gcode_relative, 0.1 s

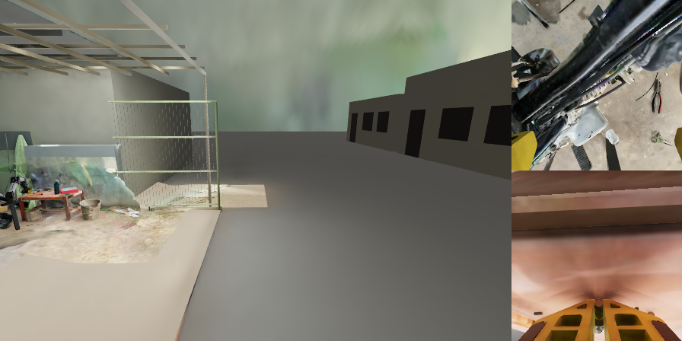R 338 -614 13, -43 -23 -88, 50 -87 -1, 5. L 273 359 305, 43 0 -90, 3 -100 1, 94. Camera -4521 732 1173, 48 -85 -22, -87 -49 0

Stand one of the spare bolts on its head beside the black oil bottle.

T1 G91 G1 X2.2 Y-1.0 Z14.8 A-0.7 B-1.9 C-0.1 S0.5
